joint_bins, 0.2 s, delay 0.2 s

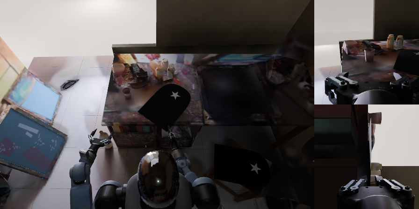R joints -77 69 7 110 -77 -15 7, 497 -101 624, 98 22 0, 0 0 100, 19. L joints 95 -64 -72 -136 -39 35 25, 415 329 772, 93 -25 -26, -26 -97 0, 103. Camera -103 10 1832, 56 -2 -83, -3 -100 1

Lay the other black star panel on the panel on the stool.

128 128 128 128 128 128 127 0 128 128 128 128 128 128 128 255
